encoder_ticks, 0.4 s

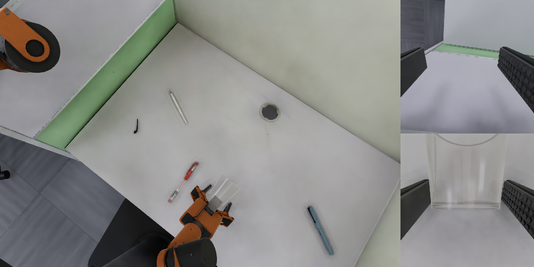R joints 109 -91 -143 -95 -15 94 63, 324 -107 14, 52 -12 -85, -22 -97 0, 70. L joints -152 -108 63 -117 84 146 -10, 338 478 400, -1 2 -100, 100 1 -1, 72. Camera 278 -67 807, 23 13 -96, 48 -88 0
3289,1015,424,969,1883,3116,2769,70,321,816,2762,713,3005,3709,1939,72

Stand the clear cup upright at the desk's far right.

3410,981,662,1106,2178,3279,2587,73,321,816,2762,713,3005,3709,1939,72
